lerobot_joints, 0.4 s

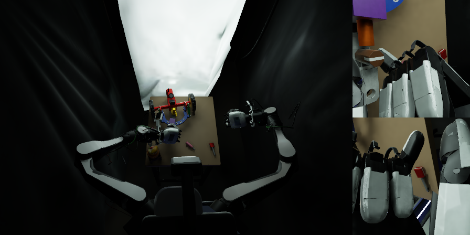R joints -35 -54 101 -90 80 -44, 483 -304 100, -1 -1 -100, 4 -100 1, 25, tips 49 95 61, 51 45 66, 27 74 -2, 39 71 -18, 48 69 -36. L joints 30 -59 56 96 -30 41, 423 65 64, 32 -3 -95, -11 -99 0, 14, tips 33 -98 63, 36 -46 71, 25 -74 9, 40 -72 -4, 57 -69 -15. Camera -100 38 1163, 49 -1 -87, 1 -100 1
{"right_j1.pos": -34.6, "right_j2.pos": -54.3, "right_j3.pos": 101.0, "right_j4.pos": -90.3, "right_j5.pos": 80.3, "right_j6.pos": -44.0, "right_grip.pos": 26, "right_thumb_x.pos": 48.9, "right_thumb_y.pos": 94.6, "right_thumb_z.pos": 60.6, "right_index_x.pos": 50.7, "right_index_y.pos": 45.0, "right_index_z.pos": 65.9, "right_middle_x.pos": 27.2, "right_middle_y.pos": 73.7, "right_middle_z.pos": -2.4, "right_ring_x.pos": 39.0, "right_ring_y.pos": 71.2, "right_ring_z.pos": -18.0, "right_little_x.pos": 48.0, "right_little_y.pos": 68.8, "right_little_z.pos": -36.1, "left_j1.pos": 29.6, "left_j2.pos": -58.7, "left_j3.pos": 55.7, "left_j4.pos": 96.0, "left_j5.pos": -30.2, "left_j6.pos": 41.4, "left_grip.pos": 14, "left_thumb_x.pos": 33.2, "left_thumb_y.pos": -97.6, "left_thumb_z.pos": 63.1, "left_index_x.pos": 35.9, "left_index_y.pos": -46.4, "left_index_z.pos": 70.8, "left_middle_x.pos": 25.2, "left_middle_y.pos": -74.0, "left_middle_z.pos": 8.7, "left_ring_x.pos": 40.4, "left_ring_y.pos": -72.3, "left_ring_z.pos": -4.4, "left_little_x.pos": 57.0, "left_little_y.pos": -69.2, "left_little_z.pos": -15.4}

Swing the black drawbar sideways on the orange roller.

{"right_j1.pos": -34.6, "right_j2.pos": -54.3, "right_j3.pos": 101.0, "right_j4.pos": -90.3, "right_j5.pos": 80.3, "right_j6.pos": -44.0, "right_grip.pos": 32, "right_thumb_x.pos": 48.9, "right_thumb_y.pos": 94.6, "right_thumb_z.pos": 60.6, "right_index_x.pos": 50.8, "right_index_y.pos": 45.8, "right_index_z.pos": 65.5, "right_middle_x.pos": 27.2, "right_middle_y.pos": 73.7, "right_middle_z.pos": -2.4, "right_ring_x.pos": 39.1, "right_ring_y.pos": 71.2, "right_ring_z.pos": -17.9, "right_little_x.pos": 47.8, "right_little_y.pos": 68.7, "right_little_z.pos": -36.2, "left_j1.pos": 29.6, "left_j2.pos": -58.7, "left_j3.pos": 55.8, "left_j4.pos": 96.0, "left_j5.pos": -30.1, "left_j6.pos": 41.4, "left_grip.pos": 28, "left_thumb_x.pos": 33.2, "left_thumb_y.pos": -97.8, "left_thumb_z.pos": 63.2, "left_index_x.pos": 35.9, "left_index_y.pos": -46.3, "left_index_z.pos": 70.8, "left_middle_x.pos": 25.2, "left_middle_y.pos": -74.0, "left_middle_z.pos": 8.7, "left_ring_x.pos": 40.5, "left_ring_y.pos": -72.3, "left_ring_z.pos": -4.4, "left_little_x.pos": 57.0, "left_little_y.pos": -69.2, "left_little_z.pos": -15.4}
